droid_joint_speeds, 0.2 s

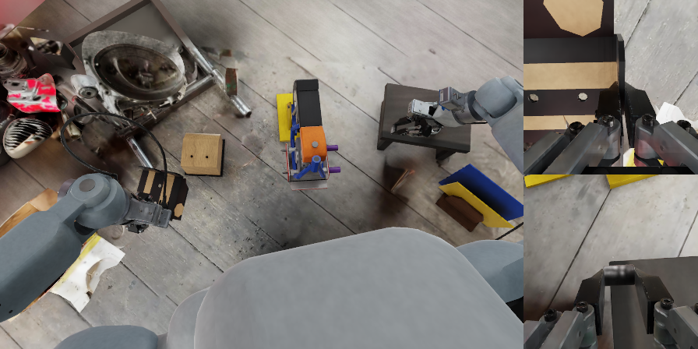R joints -47 23 -8 69 18 2 -59, 400 -441 183, 19 46 -87, 92 -39 -1, 25. L joints 23 -12 41 -124 14 22 66, 279 274 270, 2 -7 -100, -91 42 -5, 4. Camera 102 32 1203, 24 -5 -97, -22 -98 0

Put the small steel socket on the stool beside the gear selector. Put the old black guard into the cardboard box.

[0.31, 0.15, -0.03, -0.39, -0.13, 0.11, -0.25, 1.00, 0.03, 0.27, -0.07, -0.02, -0.25, 0.08, -0.15, 1.00]
